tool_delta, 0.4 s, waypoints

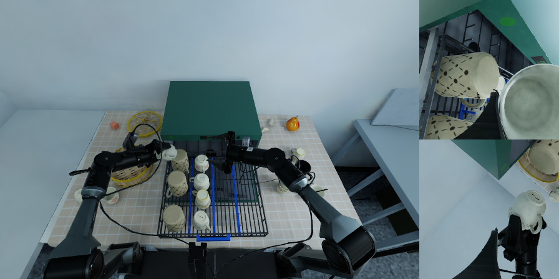R 16 553 396, -85 33 41, -8 69 -72, 75. L -170 601 421, 61 53 60, 58 -81 12, 68. Camera 897, 1 78 62, 100 -2 0

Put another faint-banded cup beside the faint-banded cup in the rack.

R497490488507497515500 L460600540470479476490
